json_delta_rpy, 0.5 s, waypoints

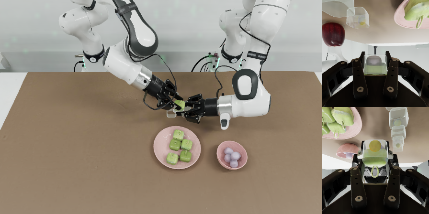R 488 43 151, 20 79 -58, -97 24 0, 45. L 490 49 111, -22 -89 -39, 97 -24 0, 44. Camera 1042 -65 880, -59 3 -81, 3 100 2

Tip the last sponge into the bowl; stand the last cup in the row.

{"right": {"position": {"x": 9.9, "y": -5.2, "z": 35.0}, "rotation": {"roll": 0.4, "pitch": -0.2, "yaw": -0.2}, "grip": 0.22}, "left": {"position": {"x": 2.3, "y": 13.9, "z": -10.0}, "rotation": {"roll": -0.2, "pitch": 0.1, "yaw": -0.2}, "grip": 0.23}}
